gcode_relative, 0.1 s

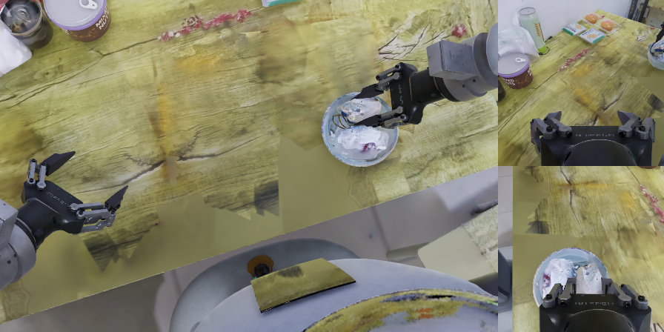R 305 -214 67, 14 55 -82, 97 -24 0, 38. L 313 191 166, 45 -54 -71, -77 -64 0, 91. Camera 101 36 1003, 18 -6 -98, -30 -95 0

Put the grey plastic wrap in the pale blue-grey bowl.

T1 G91 G1 X-0.1 Y0.4 Z-2.3 A0.0 B0.0 C0.0 S31.6
T2 G91 G1 X0.0 Y0.0 Z0.0 A0.0 B0.0 C0.0 S92.0
